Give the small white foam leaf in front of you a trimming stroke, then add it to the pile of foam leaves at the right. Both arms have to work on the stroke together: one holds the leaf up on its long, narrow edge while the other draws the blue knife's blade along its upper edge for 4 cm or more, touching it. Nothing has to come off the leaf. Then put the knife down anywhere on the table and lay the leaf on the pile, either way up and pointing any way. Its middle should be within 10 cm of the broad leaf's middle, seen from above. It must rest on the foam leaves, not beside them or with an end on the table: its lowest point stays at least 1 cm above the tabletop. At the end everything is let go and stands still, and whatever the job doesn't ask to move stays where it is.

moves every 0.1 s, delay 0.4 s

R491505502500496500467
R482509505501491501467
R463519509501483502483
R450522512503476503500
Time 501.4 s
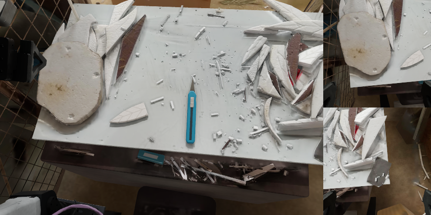C568 R593602288511586550598499480090 L421603319511587547598500478090

R436525516505470504500
R432526520507467505500
R429527522507466506500
R428527524508465506500
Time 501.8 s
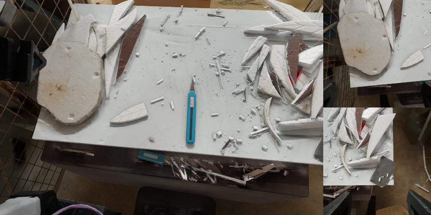C568 R587607289505587549600499491057 L421603319511587547598500478090

R427527524508465507500
R426529525507464507500
R426530525507464507500
R426529525507464507500
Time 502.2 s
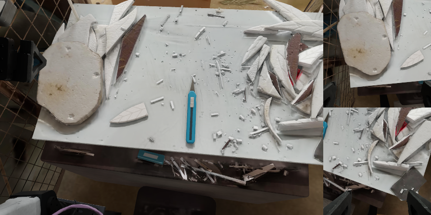C568 R566618293485586548597503525057 L421603319511587547598500478090

R425528523507464508500
R425528522507463508500
R424528520507463509500
R423525521507462509500
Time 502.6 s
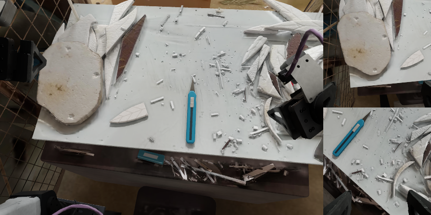C568 R543629300464584541581506559057 L421603319511587547598500478090

R422520522509462510500
R422519522509461511500
R423521518507461510500
R424524515505461510500
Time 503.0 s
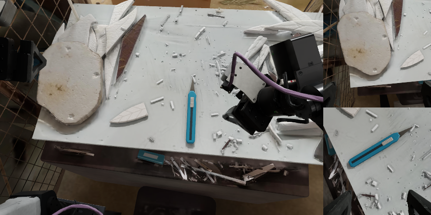C568 R521643305448582525554509583057 L421603319511587547598500478090

R428525510503462509500
R434527504501463507500
R446524498499467505500
R457521493497472504500
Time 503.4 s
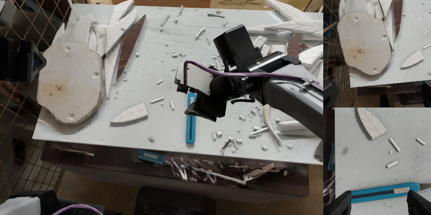C568 R497653315437577509519504598057 L421603319511587547598500478090

R474516486494479502500
R485512484493484501500
R495508481491490500500
R499505482491494500500
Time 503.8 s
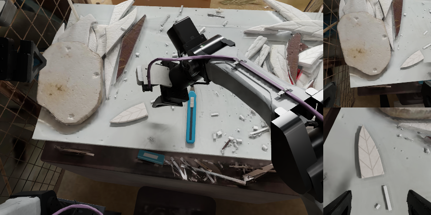C568 R475662323432573493485495599057 L421603319511587547598500478090

R501504482491496500500
R500503485492497500500
R499503486493497501500
R499503487493498501500
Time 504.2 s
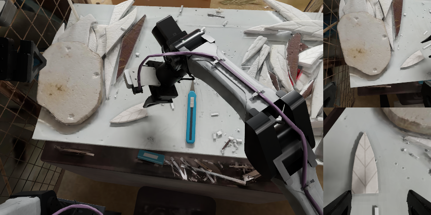C568 R469665324433572485471493595057 L421603319511587547598500478090

R499504489493498500500
R500505491495499500500
R500504495497499500500
R501501497
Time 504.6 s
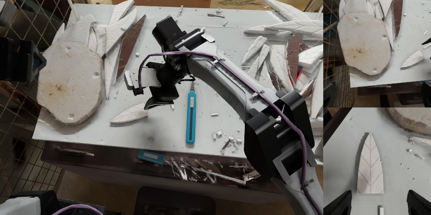C568 R469664322433572482469495595057 L421603319511587547598500478090

hold
hold
hold
R500506500
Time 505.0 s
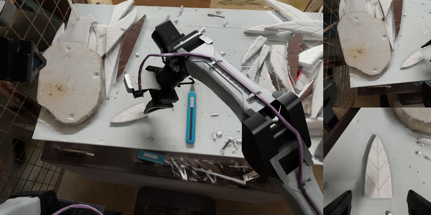C568 R469666320433571477468500595057 L421603319511587547598500478090

R498512500
R496516500
R494516502
R493515503
R493514504
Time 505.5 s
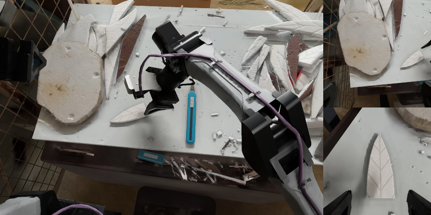C568 R469667319434571476468502595057 L421603319511587547598500478090

R495513504502500501500
R497514503
R498515503
R498514503
